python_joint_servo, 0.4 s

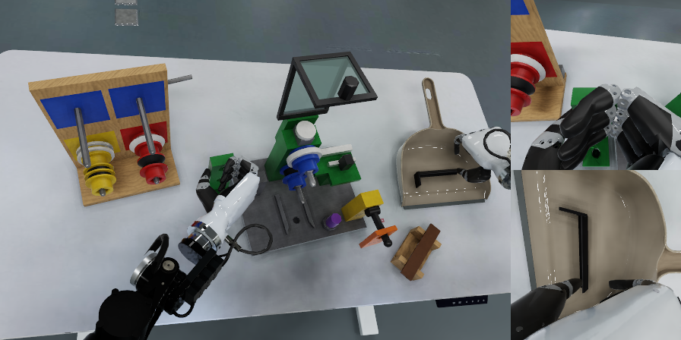R joints 41 -41 12 52 -114 -12 -14, 475 -429 67, 25 6 -97, 96 10 25, 31, tips -34 98 197, -38 153 215, -44 110 161, -64 116 153, -85 122 146. L joints -14 11 -41 -75 -127 4 14, 431 119 102, 78 17 -61, 21 -98 0, 43, tips 39 101 193, 42 177 205, 46 120 151, 68 124 144, 89 128 137. Camera 146 195 762, 39 -19 -90, -7 -98 18
right.servo_j([0.720, -0.710, 0.204, 0.911, -1.982, -0.216, -0.237])
right.gripper.move(0.031)
right.move_thumb(-0.034, 0.098, 0.197)
right.move_index(-0.038, 0.153, 0.215)
right.move_middle(-0.044, 0.110, 0.161)
right.move_ring(-0.064, 0.116, 0.153)
right.move_little(-0.085, 0.122, 0.146)
left.servo_j([-0.245, 0.199, -0.716, -1.302, -2.220, 0.063, 0.240])
left.gripper.move(0.043)
left.move_thumb(0.039, 0.101, 0.193)
left.move_index(0.042, 0.177, 0.205)
left.move_middle(0.046, 0.120, 0.151)
left.move_ring(0.068, 0.124, 0.144)
left.move_little(0.089, 0.128, 0.137)

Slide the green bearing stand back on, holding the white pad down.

right.gripper.move(0.032)
right.move_thumb(-0.033, 0.098, 0.196)
left.servo_j([-0.240, 0.233, -0.730, -1.399, -2.238, 0.034, 0.175])
left.gripper.move(0.029)
